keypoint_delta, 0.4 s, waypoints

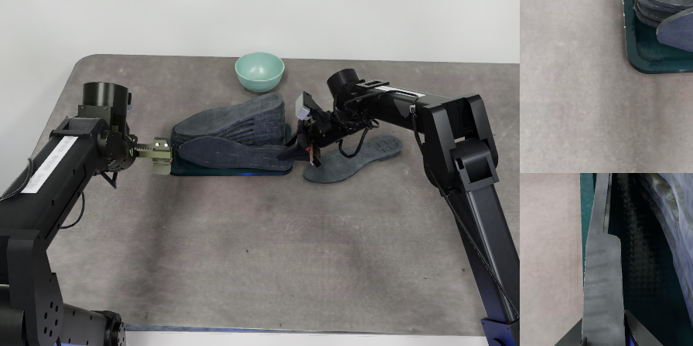R 47 776 779, -80 60 -5, 6 16 98, 12. L -226 651 647, -2 76 65, 100 4 -2, 86. Camera 822, 0 73 68, 100 0 0

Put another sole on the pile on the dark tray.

R501461489500503513499498489 L499500500507500500498502499
